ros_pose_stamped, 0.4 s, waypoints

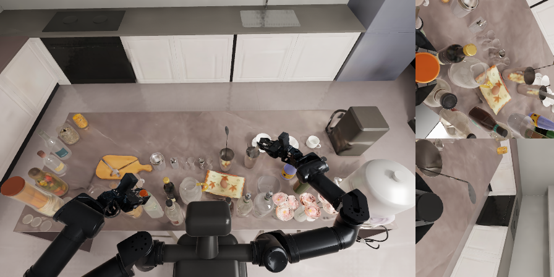R 554 -292 300, 67 66 -33, 71 -71 3, 28. L 229 273 384, 45 -46 -77, -72 -69 -1, 30. Camera -100 -13 1297, 57 1 -82, 0 -100 -1
right_pose: {position: {x: 0.5542, y: -0.2923, z: 0.2999}, orientation: {x: -0.751, y: -0.320, z: -0.537, w: 0.212}}
right_gripper: {position: 0.0277}
left_pose: {position: {x: 0.2287, y: 0.2733, z: 0.3845}, orientation: {x: 0.865, y: -0.369, z: 0.315, w: 0.131}}
left_gripper: {position: 0.0301}

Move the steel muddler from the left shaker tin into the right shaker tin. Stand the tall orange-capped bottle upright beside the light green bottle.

right_pose: {position: {x: 0.5539, y: -0.2923, z: 0.2459}, orientation: {x: -0.754, y: -0.320, z: -0.533, w: 0.211}}
right_gripper: {position: 0.0000}
left_pose: {position: {x: 0.2290, y: 0.2701, z: 0.2981}, orientation: {x: 0.865, y: -0.368, z: 0.313, w: 0.135}}
left_gripper: {position: 0.0000}
